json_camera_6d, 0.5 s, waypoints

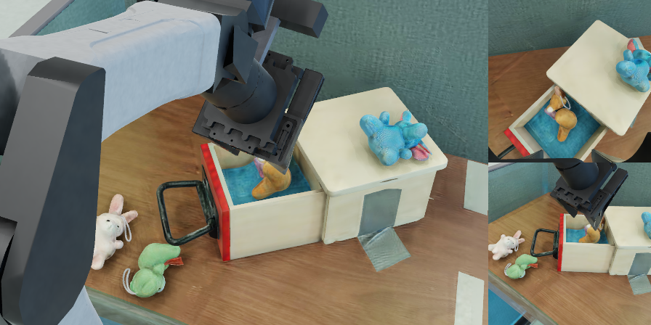R 16 -6 758, 32 21 92, 86 34 -38, 57. Camera 652, 0 -72 -69
{"arm": {"position": [0.016, -0.006, 0.758], "rotation": [0.396, -0.915, 0.070, 0.859, 0.343, -0.380], "gripper": 0.057}}

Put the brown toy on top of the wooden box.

{"arm": {"position": [0.016, -0.008, 0.763], "rotation": [0.389, -0.919, 0.059, 0.863, 0.342, -0.371], "gripper": 0.057}}
